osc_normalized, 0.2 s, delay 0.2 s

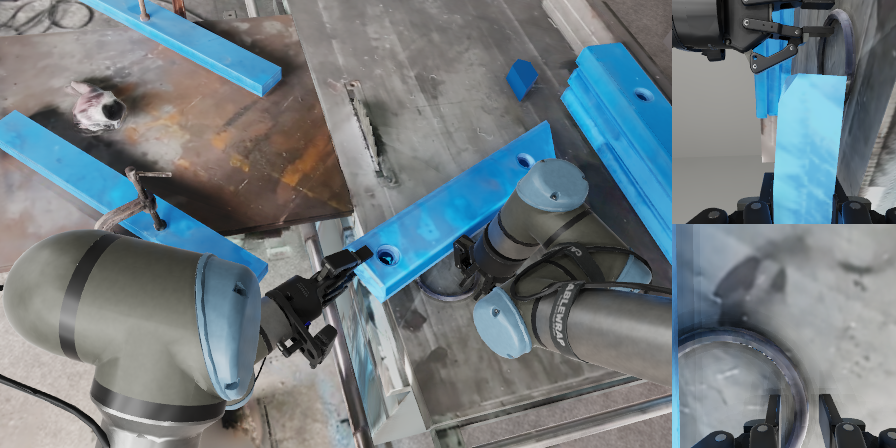R 420 -345 16, 0 0 -100, -86 -52 0, 28. L 478 -149 65, 47 -88 -9, -4 7 -100, 35. Camera 103 38 814, 51 -18 -84, -19 -98 9

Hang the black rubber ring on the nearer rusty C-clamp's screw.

[0.000, -0.002, 0.001, 0.000, 0.000, 0.000, 1.00, 0.000, 0.000, 0.000, 0.000, 0.000, 0.000, 0.99]
